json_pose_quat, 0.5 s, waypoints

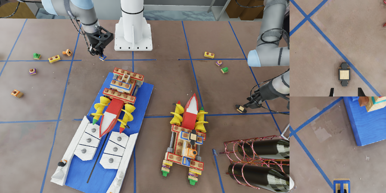R 233 -188 93, 0 0 -100, 81 -59 0, 6. L 562 603 81, 0 0 -100, 73 -68 0, 49. Camera 795 8 705, -42 7 -91, 6 100 5
{"right": {"position": [0.233, -0.188, 0.093], "rotation": [0.000, -0.891, -0.455, 0.002], "gripper": 0.006}, "left": {"position": [0.562, 0.603, 0.081], "rotation": [0.002, 0.916, 0.401, 0.000], "gripper": 0.049}}

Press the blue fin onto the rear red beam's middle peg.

{"right": {"position": [0.338, -0.083, 0.220], "rotation": [0.001, -0.994, -0.113, 0.002], "gripper": 0.000}, "left": {"position": [0.563, 0.603, 0.081], "rotation": [0.003, 0.916, 0.401, 0.000], "gripper": 0.050}}
